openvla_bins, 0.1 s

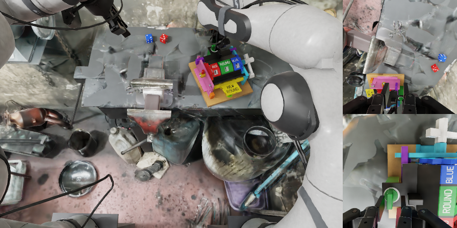R 183 -284 989, -1 40 92, 33 87 -37, 30. L -147 -263 750, 34 27 90, -34 -86 39, 27. Camera 922, 1 -39 -92

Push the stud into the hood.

128 128 128 128 128 128 87 128 128 128 128 128 128 76
